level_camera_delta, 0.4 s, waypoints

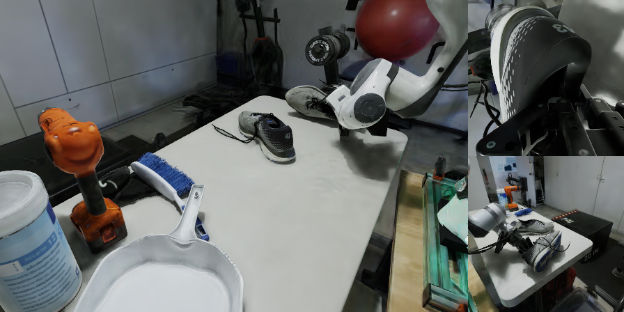R 397 415 903, 20 48 85, -6 88 -48, 16. Camera 451, 2 54 84, 100 -3 0

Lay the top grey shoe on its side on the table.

R486493518507498499515
